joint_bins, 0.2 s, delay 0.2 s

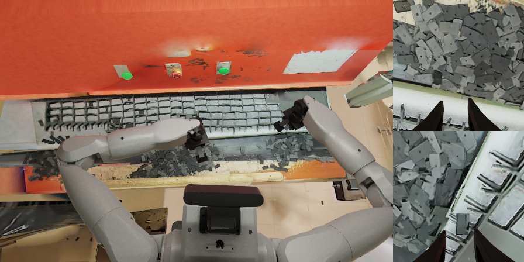R joints -65 -64 78 94 12 0 80, 576 -367 145, -1 0 -100, 87 50 -1, 29. L joints 75 45 -91 -117 -16 2 84, 452 75 177, 1 0 -100, -34 94 0, 25. Camera 45 56 1351, 38 1 -93, 3 -100 0

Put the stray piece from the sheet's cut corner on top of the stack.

130 130 129 123 128 127 125 85 128 128 128 128 128 128 128 74
